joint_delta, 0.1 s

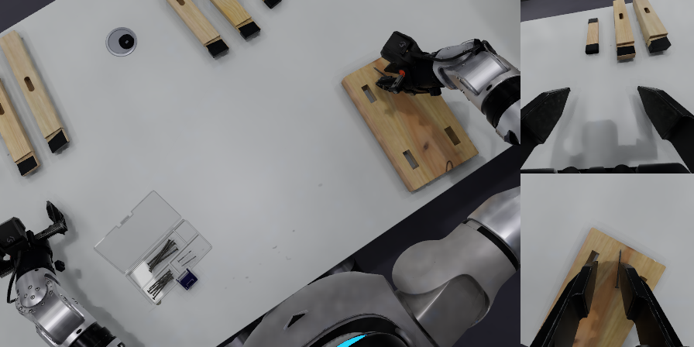R joints -31 -95 63 16 75 22 31, 259 -354 60, 46 16 -87, 34 -94 0, 26. L joints -25 27 7 28 -5 30 -20, 415 278 32, 84 -1 -53, -8 -99 -10, 85. Camera 142 -9 773, 14 -10 -98, -58 -81 0

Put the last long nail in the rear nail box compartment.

R515495506530513488515501
